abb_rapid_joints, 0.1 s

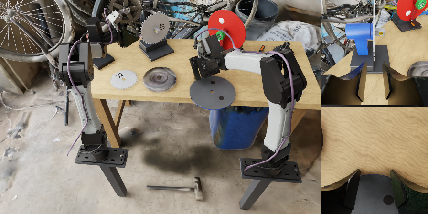R joints 35 106 76 -16 4 4, 397 -63 563, 61 34 -72, 49 -87 0, 61. L joints 9 110 73 33 62 3, 514 256 685, 60 -80 -3, -80 -60 1, 31. Camera -410 -17 1332, 61 12 -78, 12 -99 -6
T_ROB_R: MoveAbsJ [35.0,105.8,75.9,-16.0,3.9,3.9], vmax, fine, tool0;
T_ROB_R: g_MoveTo 60.6;
T_ROB_L: MoveAbsJ [8.7,110.1,73.4,33.4,61.8,2.8], vmax, fine, tool0;
T_ROB_L: g_MoveTo 31.1;

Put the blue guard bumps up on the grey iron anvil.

T_ROB_R: MoveAbsJ [34.9,105.7,77.9,-17.6,4.0,3.8], vmax, fine, tool0;
T_ROB_R: g_MoveTo 60.5;
T_ROB_L: MoveAbsJ [8.6,107.0,69.4,34.3,60.8,4.4], vmax, fine, tool0;
T_ROB_L: g_MoveTo 44.0;
